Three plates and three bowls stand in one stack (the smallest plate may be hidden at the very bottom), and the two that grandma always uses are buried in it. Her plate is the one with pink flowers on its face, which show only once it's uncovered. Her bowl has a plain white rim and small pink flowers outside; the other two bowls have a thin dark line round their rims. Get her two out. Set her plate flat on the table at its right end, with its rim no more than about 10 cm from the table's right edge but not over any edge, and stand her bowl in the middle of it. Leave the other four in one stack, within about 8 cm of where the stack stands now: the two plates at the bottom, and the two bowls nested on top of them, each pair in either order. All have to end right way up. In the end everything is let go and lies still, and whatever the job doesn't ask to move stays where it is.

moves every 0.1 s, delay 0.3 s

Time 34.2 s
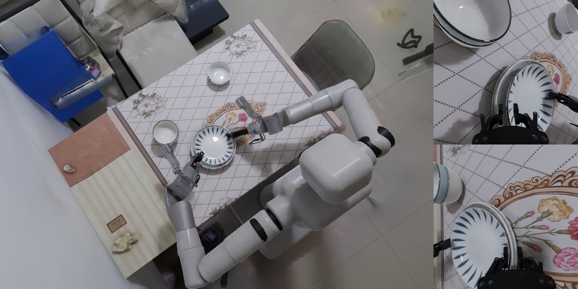C578 R515865341436577501568555548017e630804368 L479860317519578559569446548019e485793203

L504507503500500499481
L501502502500500499481
L500501500500500500492
hold
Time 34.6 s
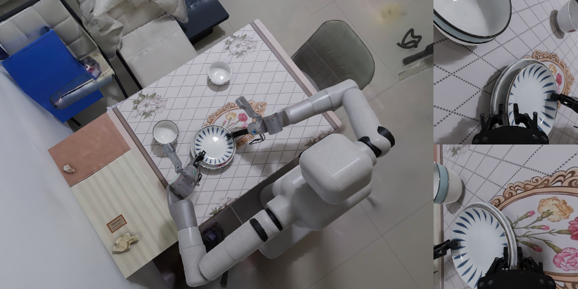C578 R515865341436577501568555548017e630804368 L480863318520578559569446548009e485795204

L502499501
L502499501
R501500500500500499518
R501500500500500499518
R500501499500500500515
R502503498
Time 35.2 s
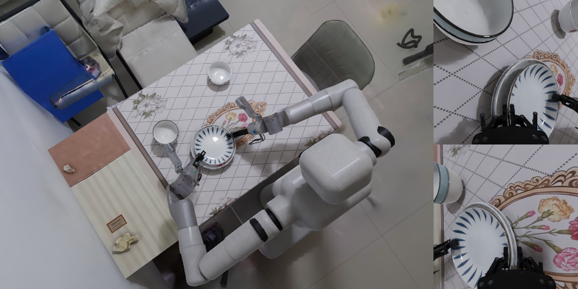C578 R515865341437577501568555548018e630804368 L480863318519578559569447549005e485796204

R503504498
R503504498
R503504499
R505500500
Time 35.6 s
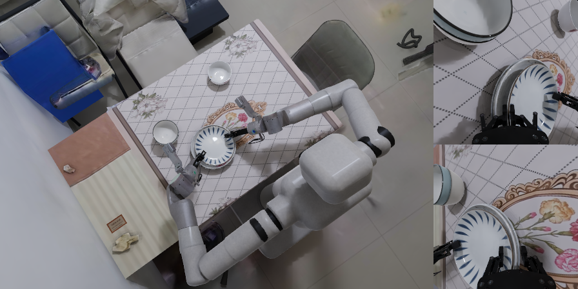C578 R514864341436577501568556548033e631803369 L480863318519578559569446548005e485796204

R507496502
R508492504
R509490506501500498500
R509490506
R508489506 Le497495500
R508492505501500498500 Le497495500
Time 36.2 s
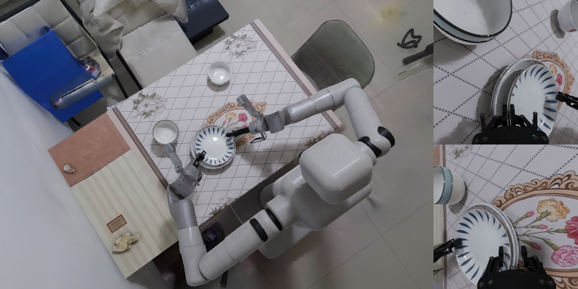C578 R517861342437578502569555548033e632802370 L480863318519578559569446548005e485796204

R509493506502500497500
R509492505503500496500
R509492507503500495500
R508491506503500496500
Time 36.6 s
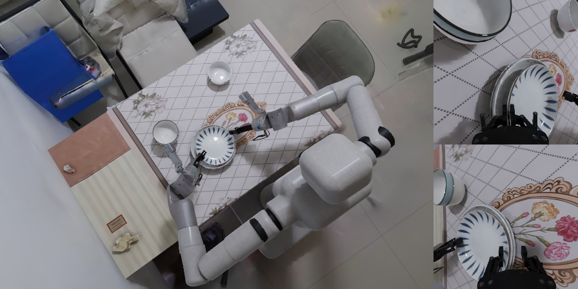C578 R520857344439579503570553549033e634799371 L481863318520578559569446548005e485795204

R506494505502500497500
R506495503501500497500
R507495504502500497500e502500500
R504497503e502501499
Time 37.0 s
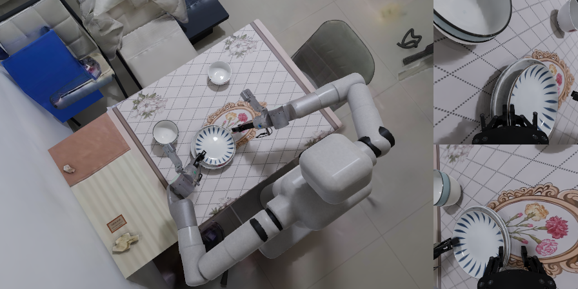C578 R523854346443582506573547551033e634797372 L481863318520578559569446548005e485795204

R502501500 L499497500501500499496
R502503500 L500493500
R502503500 L499495499
R502503500 L499495499500500499496
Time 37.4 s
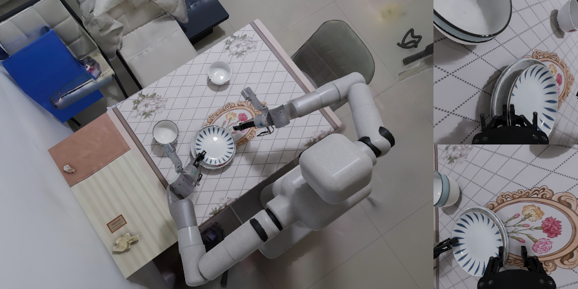C578 R524852347445583508573544551033e634797373 L481862318520578560569445548005e485794204

R502503500 L499495499
R503503500 L499495499501500499496
R502502500 L500495499
L500496499
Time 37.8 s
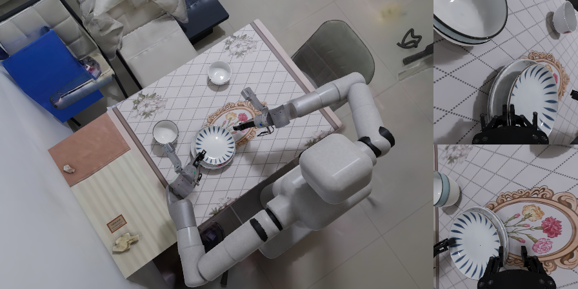C578 R524852347445583507573544551033e634797373 L480860318521577560568444547005e484793204

L499496500500500499496
L499497499
L498496500501500499496e498493499
L499496500
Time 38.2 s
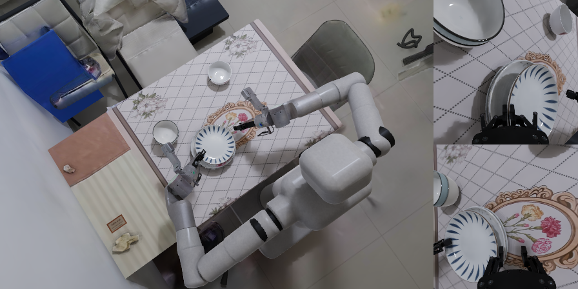C578 R524852347445583507574544551033e634797373 L481858318523576561567443547005e484791203

L499498498
hold
L500497500
L500496500501500499496
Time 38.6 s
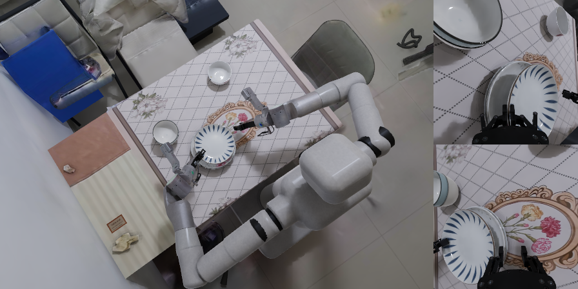C578 R524853347445583508574544551033e634797373 L480856318523575562567441546005e483789203

L499496500
L499497499
L499497499500499499496
L499498499
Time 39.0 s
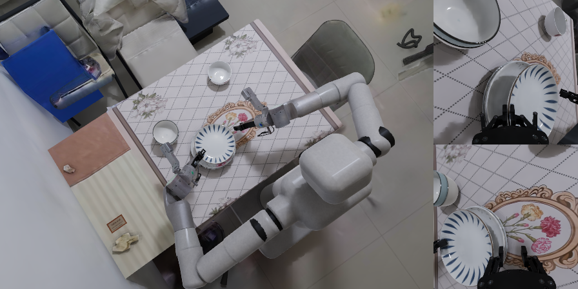C578 R524853347445583507574544551033e634797373 L481855318524574562566440545005e483788203

hold
hold
hold
Le501500499
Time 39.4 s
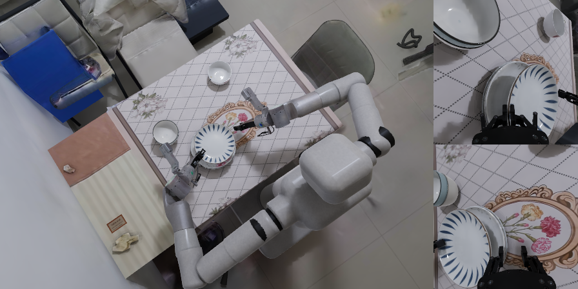C578 R524853347445583507574544551033e634797373 L481854318524574563565440546005e483788202

L498498498e502500498
L496496497500498499496e503500496
L494494495501496498496e505500493
L493493493501495498496e507500491
L491491491500495498496e507499490
L489490489500494498496e508497489
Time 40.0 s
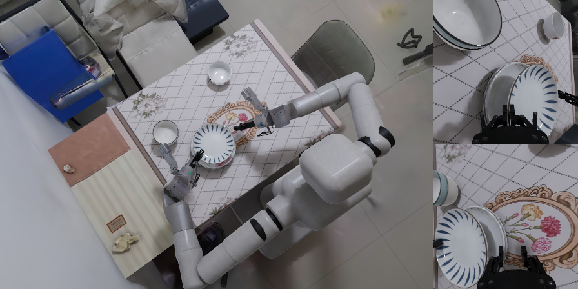C578 R524853347445583507574544551033e634797373 L479852317523573564564439547005e484787201

L487488487500494499496e509496488
L486488485500494499496e510495487
L485486483500493499496e510493487
L484486481499493500496e510490486
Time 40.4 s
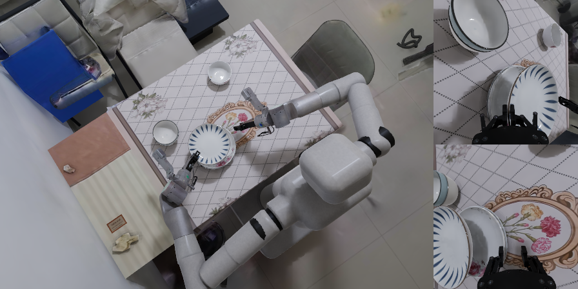C578 R524853347445583507574544551033e634797373 L474847313520572566558437552005e487786197

L485486480498494500496e510489487
L485485480498495501496e509488488
L485485481498495502496e509487489
L487485482498496502496e508486490
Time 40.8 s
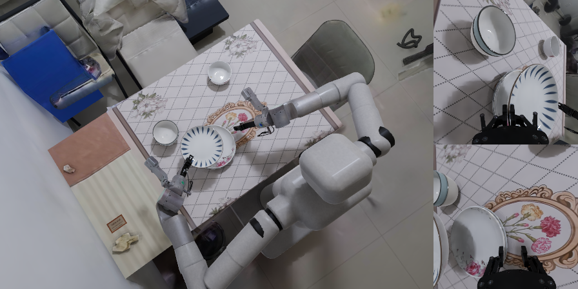C578 R524853347445583507574544551033e634797373 L468840307514572568552437557005e491782192

L490486483498497501496e507486492
L491487485497497502496e506487493
L492489487497498502496e505488494
L494491490498499502496e504490496
